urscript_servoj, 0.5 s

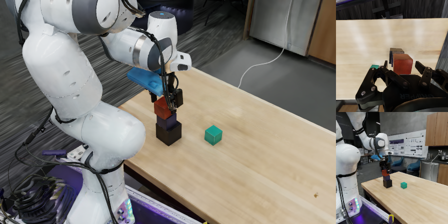R joints -3 -22 7 -165 3 146 14, 347 16 146, 0 0 -100, 24 97 0, 89. Camera -515 -486 969, 67 37 -64, 49 -87 0
servoj([-0.0553, -0.3833, 0.1137, -2.8790, 0.0562, 2.5413, 0.2468])
rq_move(0)

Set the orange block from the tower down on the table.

servoj([-0.0600, -0.3789, 0.1188, -2.8716, 0.0555, 2.5365, 0.2494])
